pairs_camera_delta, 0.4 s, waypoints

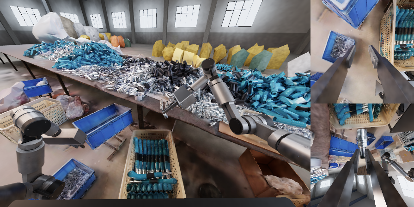R 56 45 607, -73 63 25, 5 42 -91, 11. L -403 230 556, -1 64 77, 100 0 1, 27. Base. Camera 448, 1 -83 -56

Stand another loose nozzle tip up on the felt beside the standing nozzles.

R: position x=+15 y=-27 z=+22 rotation rx=+4.7 ry=-6.4 rz=+15.7 grip=-11 | L: position x=+0 y=+0 z=+0 rotation rx=+0.0 ry=+0.0 rz=+0.0 grip=+1 | base forward=+0 left=+0 turn_left=+0.0
